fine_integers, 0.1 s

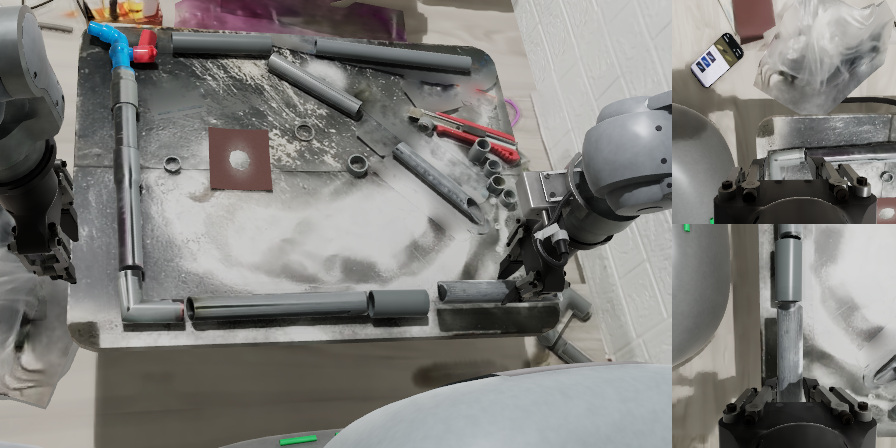R 331 -221 50, 0 0 -100, 100 0 0, 26. L 343 267 126, 0 -20 -98, 100 0 0, 44. Camera -6 209 841, 46 -25 -85, -12 -97 22
33075,-22132,5030,22137,22239,37,2623,34266,26692,12597,21205,21126,-2197,4425

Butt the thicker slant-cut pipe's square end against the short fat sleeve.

32963,-22235,3518,22136,22271,-19,1480,34285,26674,12614,21200,21131,-2212,4508
